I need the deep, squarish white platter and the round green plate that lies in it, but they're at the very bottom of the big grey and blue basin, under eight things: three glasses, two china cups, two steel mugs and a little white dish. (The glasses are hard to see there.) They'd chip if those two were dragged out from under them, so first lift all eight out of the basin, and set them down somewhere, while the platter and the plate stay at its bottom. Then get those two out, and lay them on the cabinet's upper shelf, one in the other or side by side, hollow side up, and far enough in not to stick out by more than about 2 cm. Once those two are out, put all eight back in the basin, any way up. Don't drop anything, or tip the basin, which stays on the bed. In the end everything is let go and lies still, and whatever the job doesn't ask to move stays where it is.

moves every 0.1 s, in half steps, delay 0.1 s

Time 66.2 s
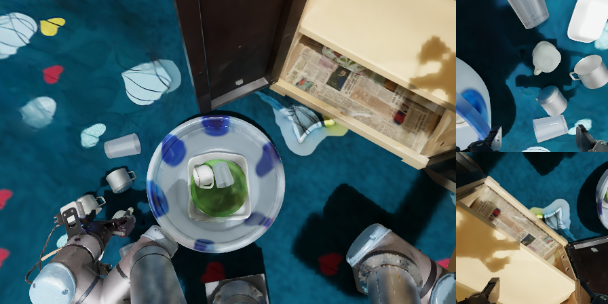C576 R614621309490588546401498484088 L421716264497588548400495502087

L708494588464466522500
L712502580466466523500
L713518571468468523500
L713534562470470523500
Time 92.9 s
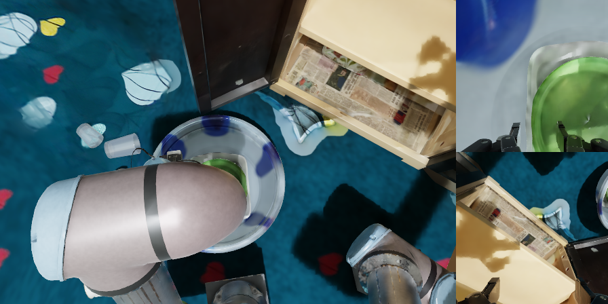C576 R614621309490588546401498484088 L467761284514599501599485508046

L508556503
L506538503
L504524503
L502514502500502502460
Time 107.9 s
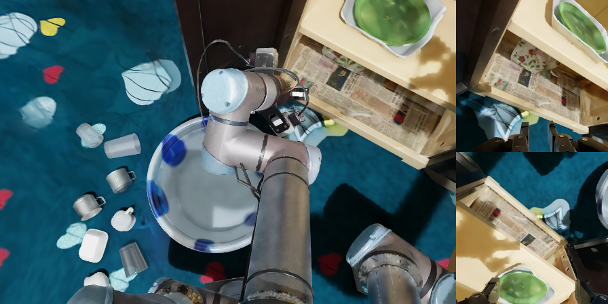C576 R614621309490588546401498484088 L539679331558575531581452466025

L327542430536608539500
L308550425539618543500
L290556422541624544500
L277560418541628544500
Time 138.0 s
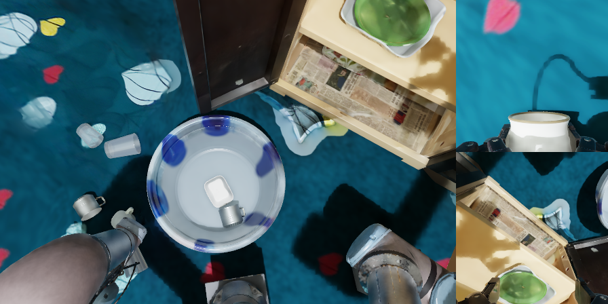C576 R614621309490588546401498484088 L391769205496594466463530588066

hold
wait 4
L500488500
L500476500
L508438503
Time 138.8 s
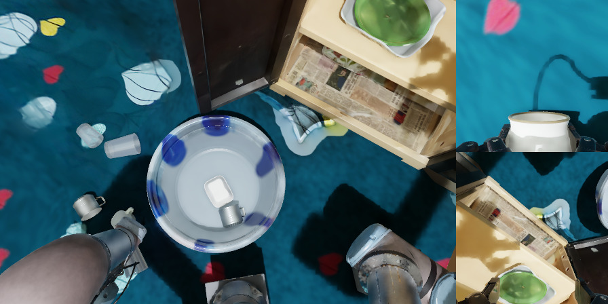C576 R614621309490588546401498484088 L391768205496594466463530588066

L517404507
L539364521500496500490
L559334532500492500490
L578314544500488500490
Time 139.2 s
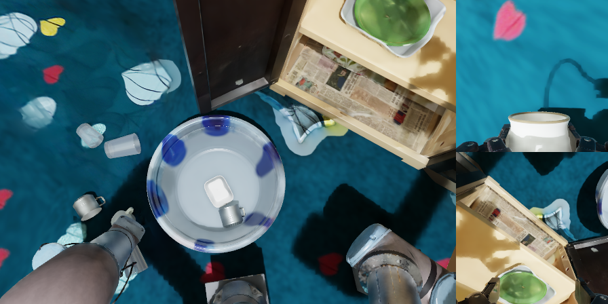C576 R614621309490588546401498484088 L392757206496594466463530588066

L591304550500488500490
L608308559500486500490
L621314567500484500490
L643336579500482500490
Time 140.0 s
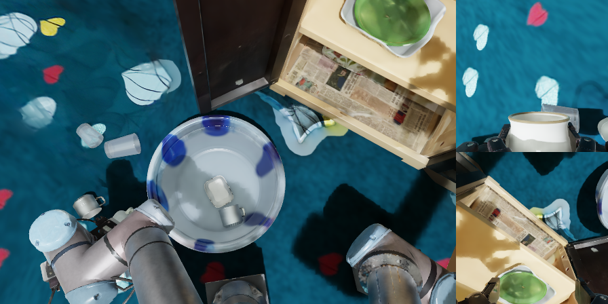C576 R614621309490588546401498484088 L420716224500594466451529582066

L702470613500474500490
L706488614498474500490
L706498616498474500490
L704520614498474500490
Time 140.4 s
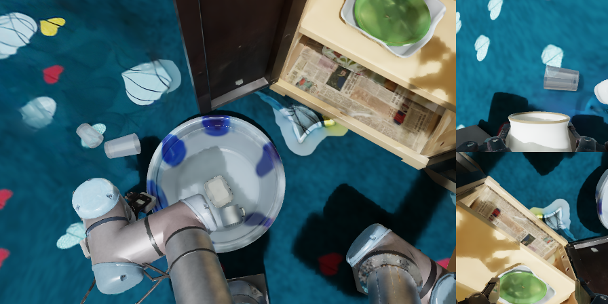C576 R614621309490588546401498484088 L444711239504594467443529577066

L702538613498472500490
L678580597498474500490
L652616583498474500490
L608660557498478500490
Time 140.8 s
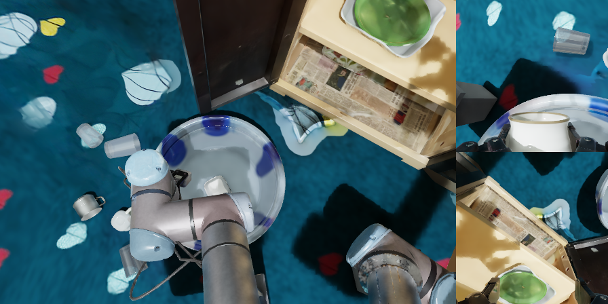C576 R614621309490588546401498484088 L468715253508594467435529570066

L569690534498482500490
L538698515498486500490
L520694503498488500490
L509674497498492500490
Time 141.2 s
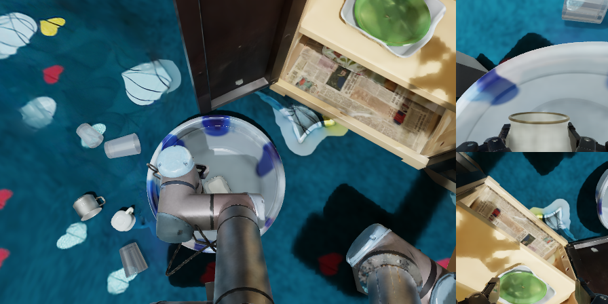C576 R614621309490588546401498484088 L478736259510594468429530564066

L505656495
L503634494
L501618494
L501592494
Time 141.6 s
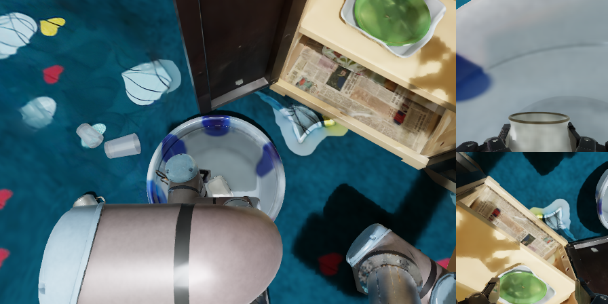C576 R614621309490588546401498484088 L479755259511594468427530562066

L501570496
L501546496
L500528498
L500516498
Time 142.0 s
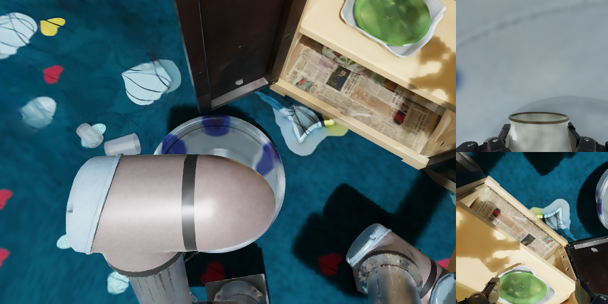C576 R614621309490588546401498484088 L479765258511594467427530562066

L500508498
L500504498
hold
hold
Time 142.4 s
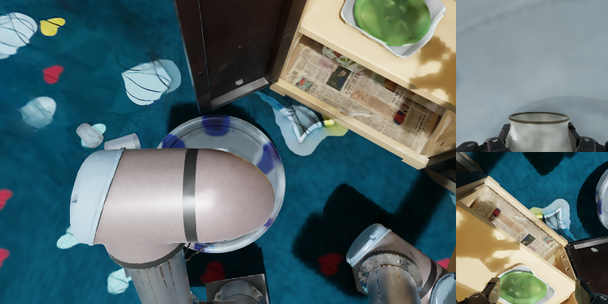C576 R614621309490588546401498484088 L479766258511594467427530562066

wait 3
L500500500500500500514
L500500500500500500513
L500500500500500500513
L500500500500500500513
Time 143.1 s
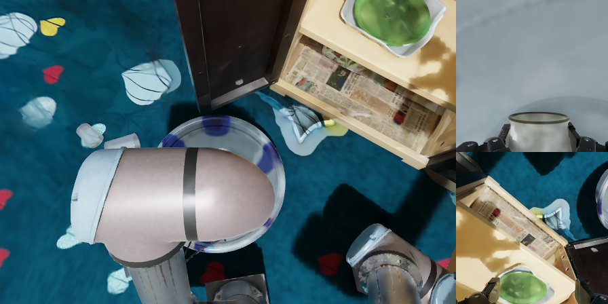C576 R614621309490588546401498484088 L479766258511594467427530562068

L500500500500500500509
hold
hold
L497488504
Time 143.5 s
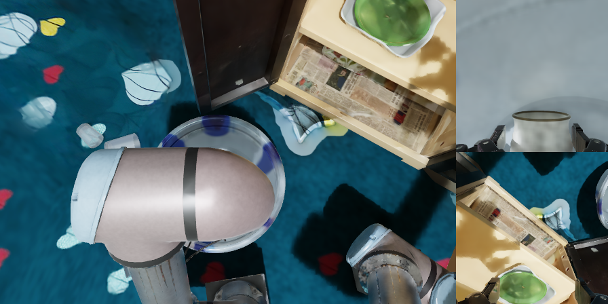C576 R614621309490588546401498484088 L479766258511594467427530562079

L497474508
L489438516502502500500
L482406525
L462362522509508497500
L447330513511512496500
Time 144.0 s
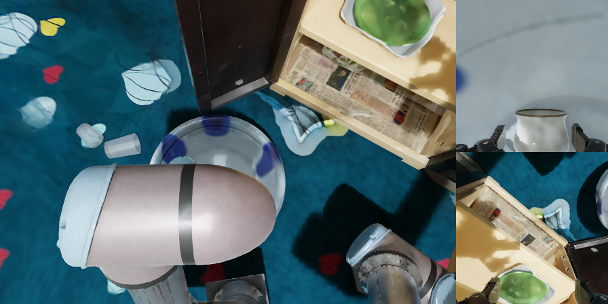C576 R614621309490588546401498484088 L478760260511594467428530562079

L432304505515516492500
L421290499517518493500
L406288494520520491500
L392292490522524492500
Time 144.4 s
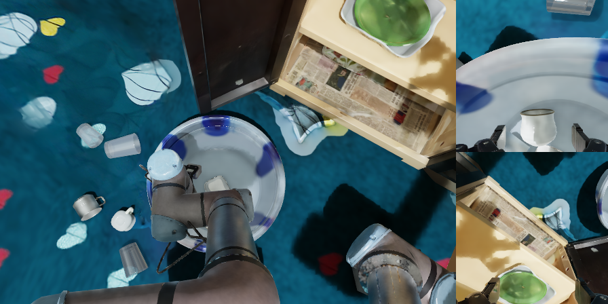C576 R614621309490588546401498484088 L471738261512595472432529568079

L363316485526528490500
L339338483530532491500
L311388480534536492506
L291432479536538492506
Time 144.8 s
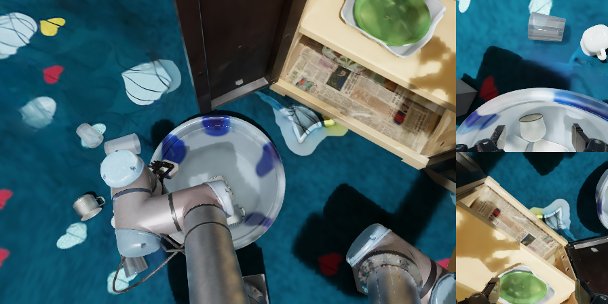C576 R614621309490588546401498484088 L455716260514597480442524578079

L287494478536538492508
L287544478536538494508
L308600482531534495500
L328638483529532497500
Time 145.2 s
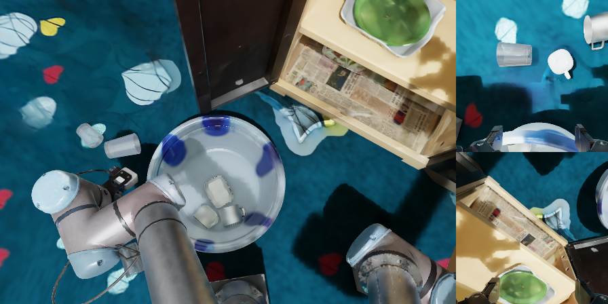C576 R614621309490588546401498484088 L431713258515599493456513589086

L358658486525526498500
L380664488520522499500
L409650489516518499500
L430634492512514500500
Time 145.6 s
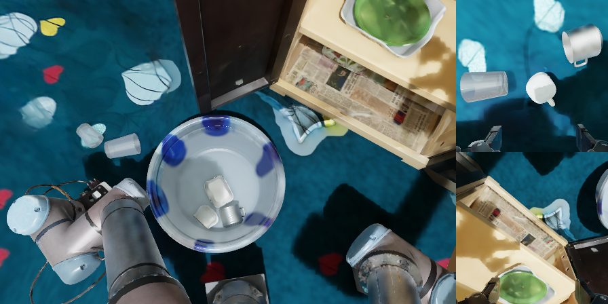C576 R614621309490588546401498484088 L412730257516599502466504594087

L456604495508510499500
L476578498506506501500
L488550498
L494530499
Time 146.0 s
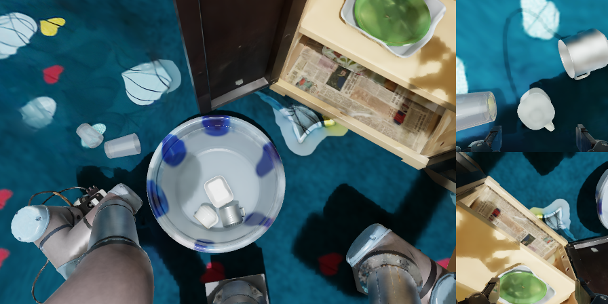C576 R614621309490588546401498484088 L406744256517599505471500596087

L498516500
L498508498
L500504498
hold
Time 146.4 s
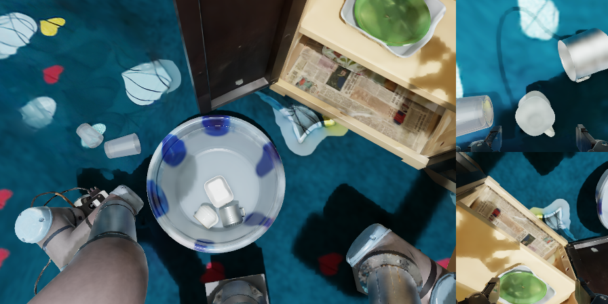C576 R614621309490588546401498484088 L406746256516599505471499596087

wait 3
L502512500
L506526501498498498500
L511552504
L515576505
L519590505
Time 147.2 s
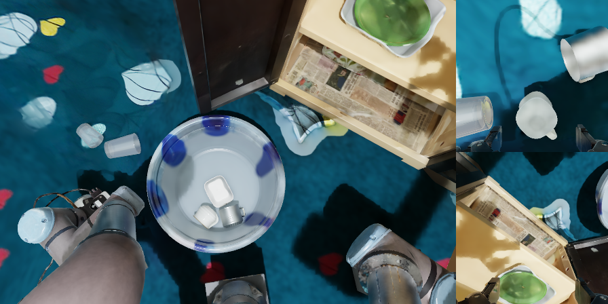C576 R614621309490588546401498484088 L406750256517598505471500596087

L519596505
L517590505
L515580505
L511562504
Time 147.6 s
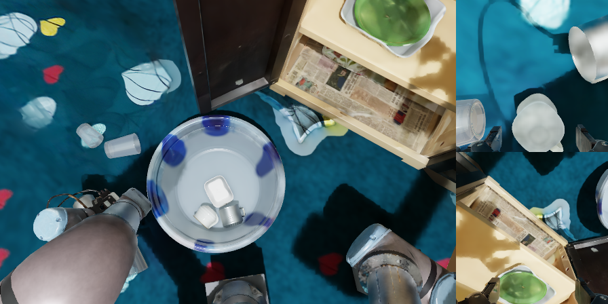C576 R614621309490588546401498484088 L408761257517598505471500596087

L510544504
L506528503
L504516503
L502506502500500500460
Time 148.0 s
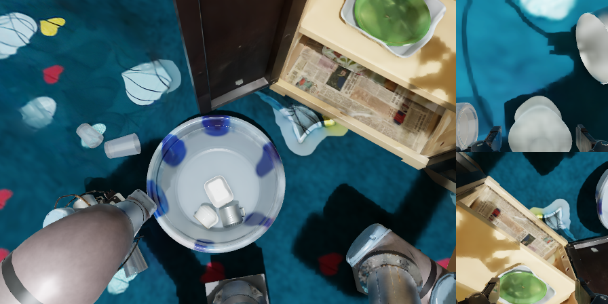C576 R614621309490588546401498484088 L409767257517598505471500596087

L500500502500500500460
L500496502500500500460
L500496502
L500496502500500500460
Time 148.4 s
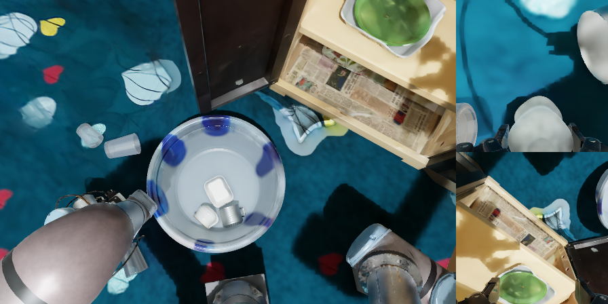C576 R614621309490588546401498484088 L410767257517598505470500596069

L500496502500500500460
L500496502500500500460
L498496502500500502460
L498496502
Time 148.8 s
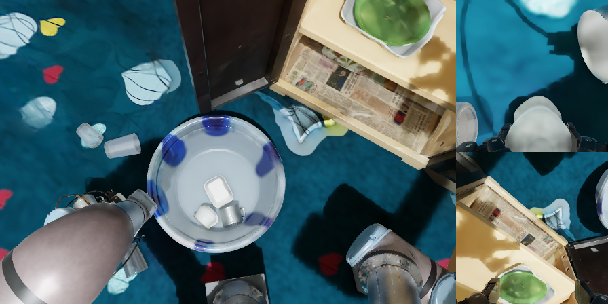C576 R614621309490588546401498484088 L410767257517598505470501596067

hold
hold
hold
hold
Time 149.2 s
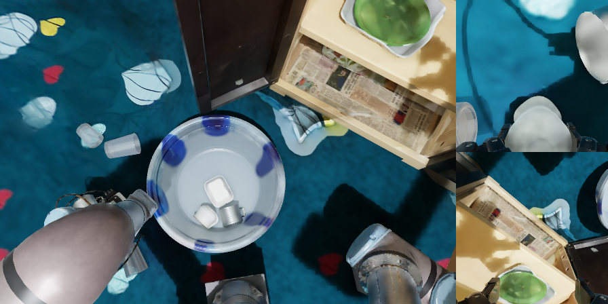C576 R614621309490588546401498484088 L409767257516599505470500596067

hold
L500488500
L500474500
L500434500
L502398500
L502350498
L502314498500502498490
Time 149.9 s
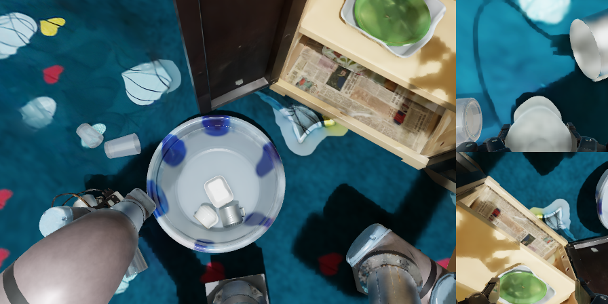C576 R614621309490588546401498484088 L409760257516599505470500596067

L508288499
L514272498500504498490
L549278508500506500490
L587290515500508500490
